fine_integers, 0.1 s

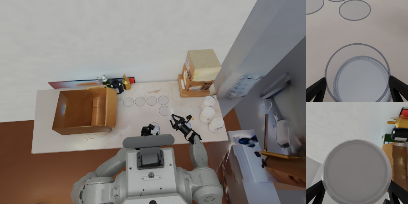R 427 -161 245, 71 67 21, 15 14 -98, 86. L 406 -21 52, 66 -45 -60, -57 -82 -2, 85. Camera 10 -8 1302, 46 -2 -89, -7 -100 -1
42709,-16070,24476,-12761,5551,-6874,8574,40551,-2114,5178,24800,-7888,12503,8518

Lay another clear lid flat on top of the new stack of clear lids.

42556,-16144,24029,-12942,5518,-6808,8167,39151,-1769,3539,24729,-8057,12444,8209
